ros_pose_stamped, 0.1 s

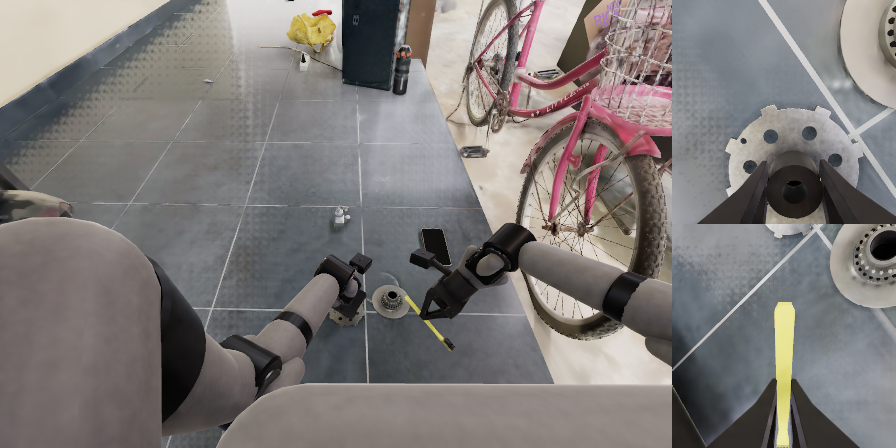R 425 -133 120, -11 49 -87, 70 -58 -41, 8. L 506 32 24, 27 -20 -94, -58 -82 1, 32. Base. Camera 63 60 768, 70 0 -72, 0 -100 0
right_pose: {position: {x: 0.4252, y: -0.1334, z: 0.1203}, orientation: {x: -0.887, y: -0.383, z: -0.048, w: 0.254}}
right_gripper: {position: 0.0082}
left_pose: {position: {x: 0.5056, y: 0.0316, z: 0.0238}, orientation: {x: 0.939, y: -0.298, z: 0.160, w: 0.055}}
left_gripper: {position: 0.0317}
base: {forward: 0.0000, left: 0.0000, turn_left: 0.000}

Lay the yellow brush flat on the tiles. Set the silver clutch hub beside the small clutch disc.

right_pose: {position: {x: 0.4232, y: -0.1350, z: 0.1207}, orientation: {x: -0.883, y: -0.396, z: -0.051, w: 0.248}}
right_gripper: {position: 0.0000}
left_pose: {position: {x: 0.5070, y: 0.0313, z: 0.0238}, orientation: {x: 0.939, y: -0.298, z: 0.160, w: 0.055}}
left_gripper: {position: 0.0214}
